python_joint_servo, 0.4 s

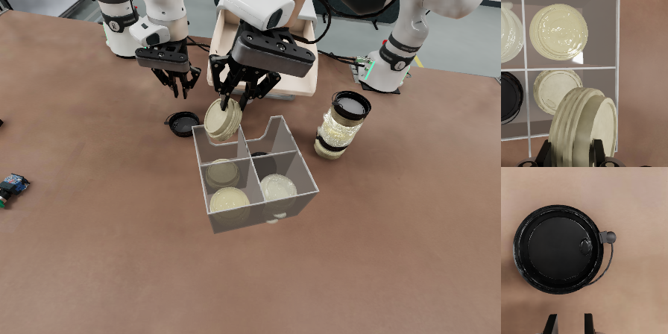R joints 0 4 42 -146 -5 149 45, 340 -219 87, 1 0 -100, 2 -100 0, 24. L joints -53 34 10 -80 -15 127 -57, 545 -36 242, 10 -27 -96, 33 -90 29, 36. Camera 932 5 567, -59 2 -81, -9 99 9
right.servo_j([0.000, 0.065, 0.725, -2.546, -0.085, 2.609, 0.790])
right.gripper.move(0.024)
left.servo_j([-0.929, 0.588, 0.179, -1.394, -0.264, 2.220, -0.987])
left.gripper.move(0.036)

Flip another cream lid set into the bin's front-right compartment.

right.servo_j([-0.013, 0.256, 0.604, -2.449, -0.299, 2.651, 0.831])
left.servo_j([-0.917, 0.689, 0.158, -1.411, -0.291, 2.337, -0.960])
left.gripper.move(0.000)
